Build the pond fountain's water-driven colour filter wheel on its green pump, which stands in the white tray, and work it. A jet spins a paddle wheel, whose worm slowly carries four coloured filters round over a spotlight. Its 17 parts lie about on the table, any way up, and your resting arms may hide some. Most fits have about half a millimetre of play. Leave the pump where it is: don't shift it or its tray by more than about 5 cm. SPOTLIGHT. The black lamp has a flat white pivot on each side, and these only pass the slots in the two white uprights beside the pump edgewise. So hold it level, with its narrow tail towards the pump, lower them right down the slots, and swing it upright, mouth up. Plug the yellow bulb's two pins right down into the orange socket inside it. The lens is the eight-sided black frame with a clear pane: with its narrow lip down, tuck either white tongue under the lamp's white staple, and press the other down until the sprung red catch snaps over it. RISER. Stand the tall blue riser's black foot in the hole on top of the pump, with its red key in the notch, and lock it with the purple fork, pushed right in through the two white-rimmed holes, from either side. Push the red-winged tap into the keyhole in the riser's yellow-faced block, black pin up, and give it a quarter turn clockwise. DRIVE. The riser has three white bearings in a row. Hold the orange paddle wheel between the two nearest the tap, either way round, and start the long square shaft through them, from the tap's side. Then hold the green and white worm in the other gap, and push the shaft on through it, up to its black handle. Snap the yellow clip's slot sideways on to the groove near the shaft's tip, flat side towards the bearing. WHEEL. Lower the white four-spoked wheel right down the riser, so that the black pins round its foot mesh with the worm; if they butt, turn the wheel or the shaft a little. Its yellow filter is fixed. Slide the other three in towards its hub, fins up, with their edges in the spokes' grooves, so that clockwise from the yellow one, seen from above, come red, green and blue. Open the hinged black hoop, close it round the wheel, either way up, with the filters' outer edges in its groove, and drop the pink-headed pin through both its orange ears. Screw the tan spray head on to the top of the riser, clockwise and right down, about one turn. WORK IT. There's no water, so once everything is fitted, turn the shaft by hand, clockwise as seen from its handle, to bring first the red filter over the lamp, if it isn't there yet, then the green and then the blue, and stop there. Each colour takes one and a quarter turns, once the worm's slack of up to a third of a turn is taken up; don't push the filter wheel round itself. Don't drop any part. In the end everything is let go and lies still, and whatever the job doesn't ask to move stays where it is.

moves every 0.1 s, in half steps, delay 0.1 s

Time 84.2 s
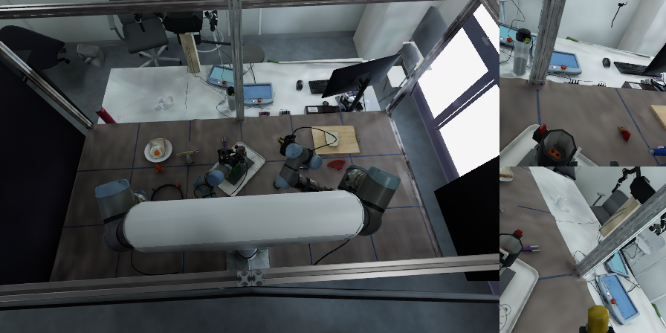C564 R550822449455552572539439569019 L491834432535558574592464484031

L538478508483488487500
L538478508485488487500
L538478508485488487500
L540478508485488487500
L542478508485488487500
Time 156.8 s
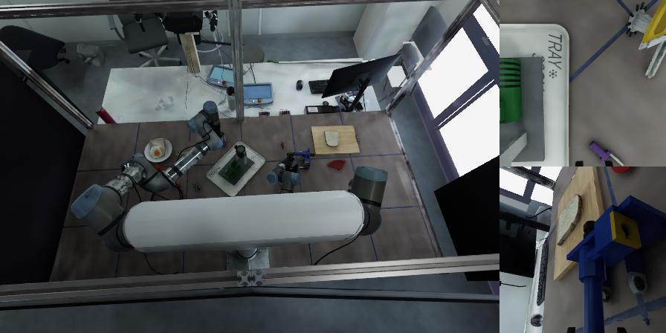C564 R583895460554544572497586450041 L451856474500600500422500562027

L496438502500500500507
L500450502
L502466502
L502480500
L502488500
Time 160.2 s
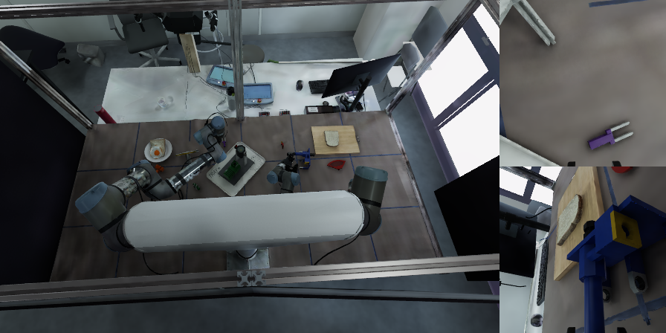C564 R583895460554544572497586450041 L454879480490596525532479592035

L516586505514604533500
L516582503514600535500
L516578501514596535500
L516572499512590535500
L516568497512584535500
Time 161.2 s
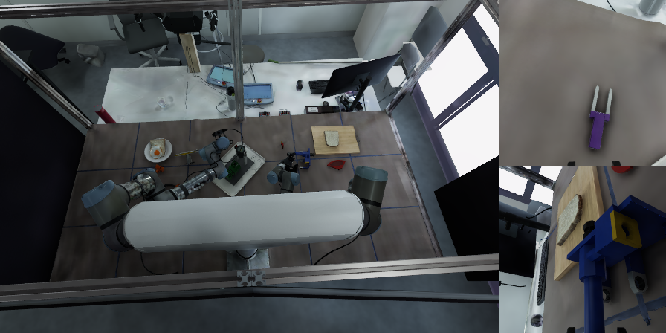C564 R583895460554544572497586450041 L459899480491588546595494530035

L506528494507536518500
L504520494505526514500
L500514496504518508500
L500508498502510506500
L498506498500506502500
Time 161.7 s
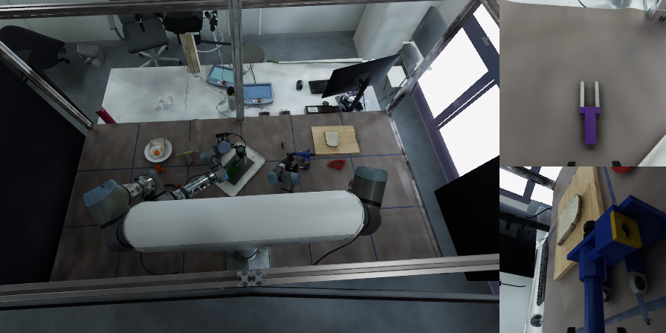C564 R583895460554544572497586450041 L460901480492587549599500517035

L498504498
hold
hold
hold
hold
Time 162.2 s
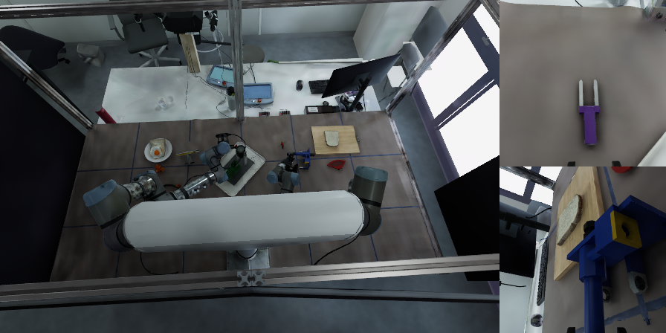C564 R583895460554544572497586450041 L459902479492587549599500516035

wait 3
L500498504
L500498506
L500498508
L499498510
L499498512
L501496512
L501496512
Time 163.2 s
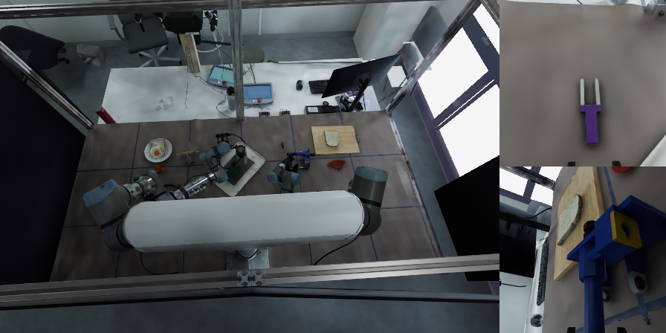C564 R583895460554544572497586450041 L459902480492587549599500516035

L501496512
L501496512
L499494512
L499494512
L499494512
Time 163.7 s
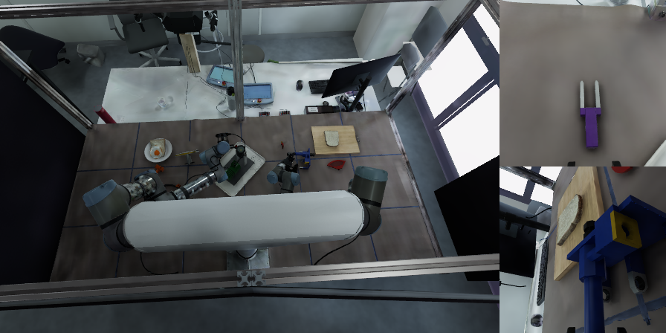C564 R583895460554544572497586450041 L459903481492587549599500516035

L501496514
L501496512
L501496512
L501496512
L499496512
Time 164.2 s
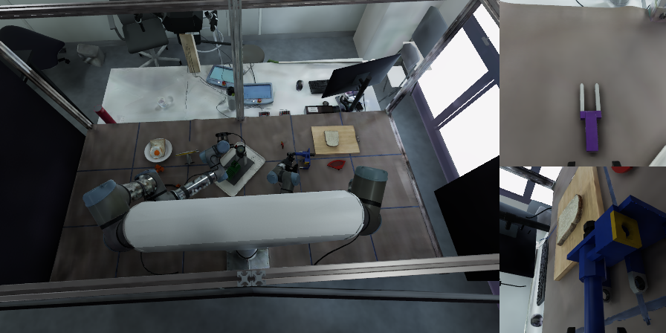C564 R583895460554544572497586450041 L459903482492587549599500516035

L499496514
L499496514
L499494514
L501494512
L501494512
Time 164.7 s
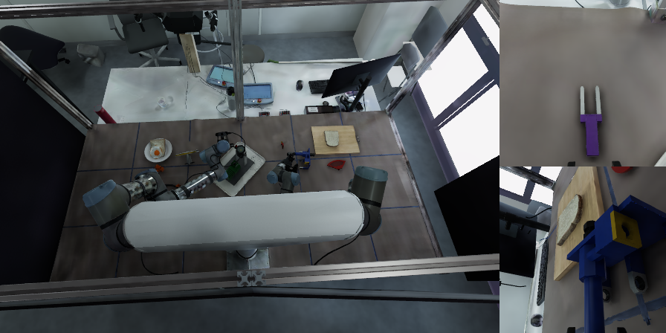C564 R583895460554544572497586450041 L459903483492587549599500516035

L501496512
L501496512
L499496512
L499496514
L499494514
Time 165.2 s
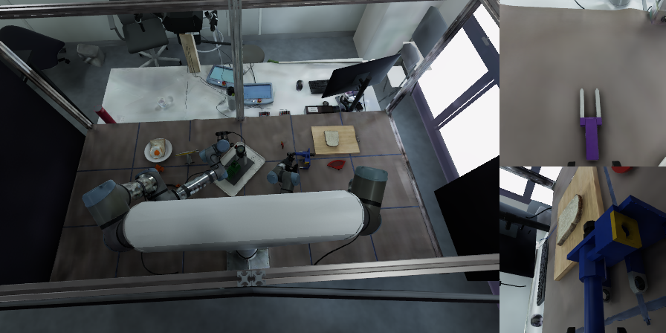C564 R583895460554544572497586450041 L458903484492587549599500516035

L501494512
L501496512
L501498510
L501500510
L499500510
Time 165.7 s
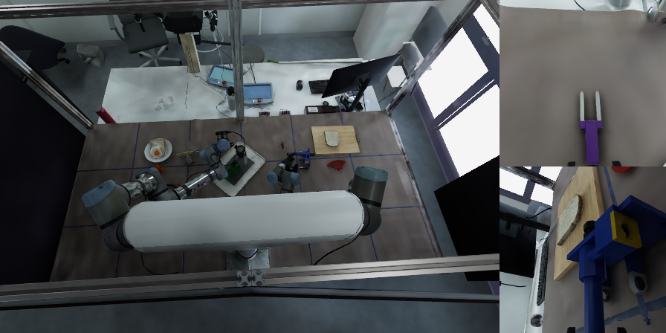C564 R583895460554544572497586450041 L458903485492587549599500516035

L499502510
L499502510
L502500508
L502500508
L502500508
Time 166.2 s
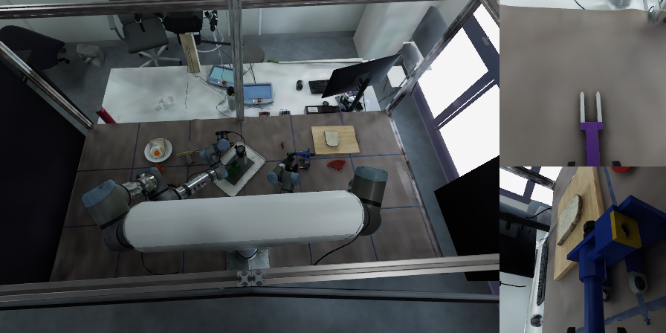C564 R583895460554544572497586450041 L458904486492587549599500516035

L502502508
L501502510
L501502510
L501502510
L502500508
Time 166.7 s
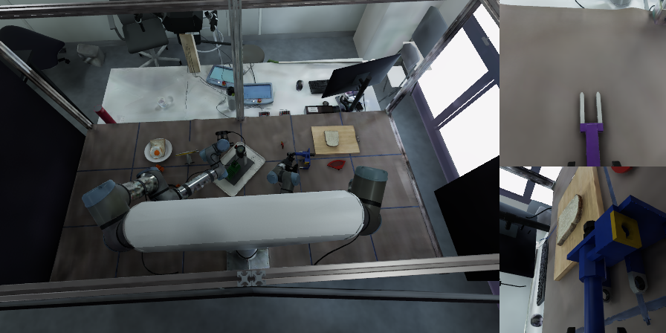C564 R583895460554544572497586450041 L458905486492587549599500516035

L502500508
L502500508
L502502508
L502502508
L499502510
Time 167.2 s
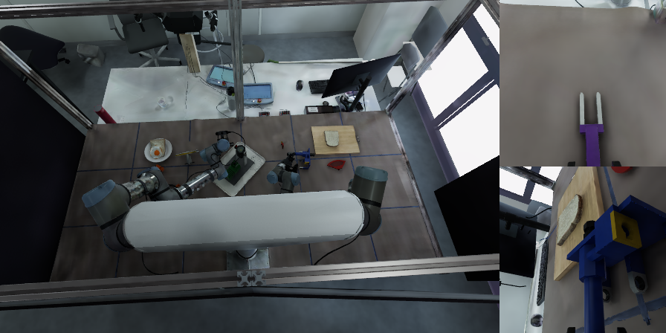C564 R583895460554544572497586450041 L458906487492587549599500516035

L499502510
L502500508
L502500508
L502500508
L502500508
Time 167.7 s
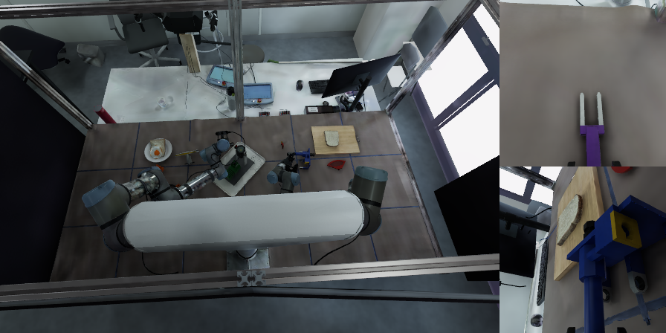C564 R583895460554544572497586450041 L458907487492587549599500516035

L501502510
L501502510
L501502510
L502500508
L500500508502500500486
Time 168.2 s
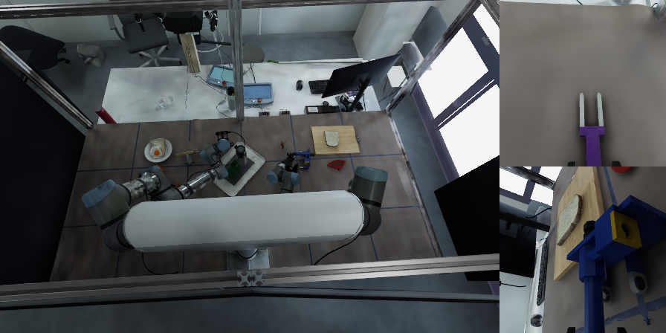C564 R583895460554544572497586450041 L458908488492587549599500516035

L500500508502500500486
L499502510502500500486
L501502510
L501502510500500500493
L502502508
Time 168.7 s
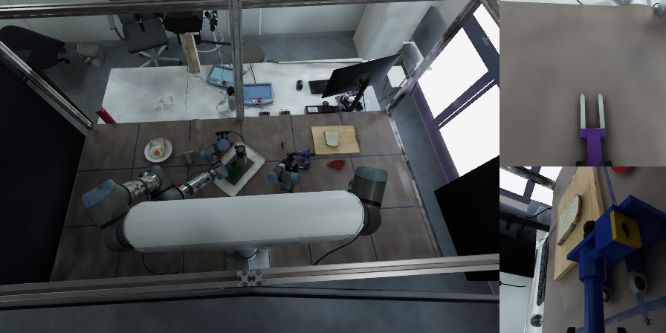C564 R583895460554544572497586450041 L458909489492587549599500516020

L502502508
L502502508
L502500508
L502500508
L501500510
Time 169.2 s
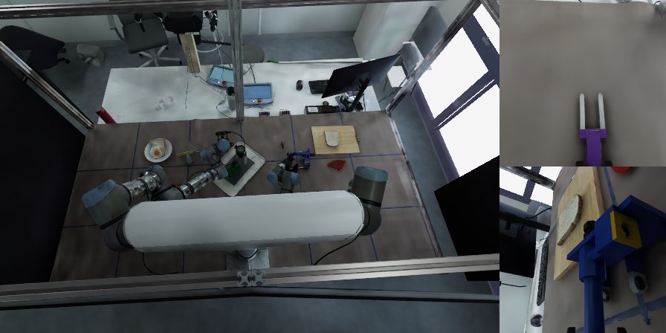C564 R583895460554544572497586450041 L458910489492587549599500516020

L502500508
L502498508
L502496506
L502496506
L502494506
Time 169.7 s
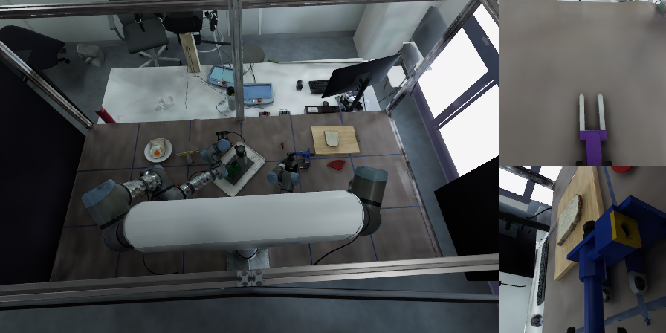C564 R583895460554544572497586450041 L458911490492587549599500516020

L500496504
hold
hold
hold
L500500500500500500480
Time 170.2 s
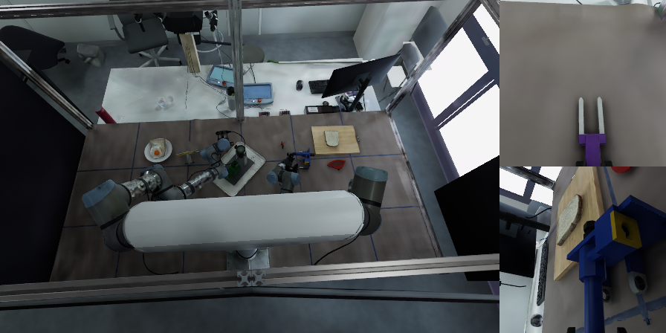C564 R583895460554544572497586450041 L458910490492587549599500516020

L500500498500500500480
L500500498500500500480
hold
L498502498500500500487
L498504498500500500487
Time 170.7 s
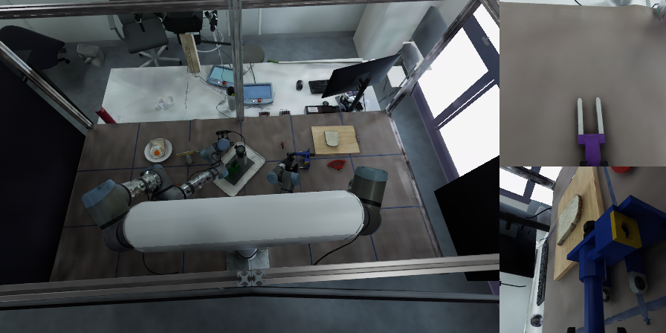C564 R583895460554544572497586450041 L458910490492587549599500516013

L496504500500500500487
L498504500
hold
hold
hold
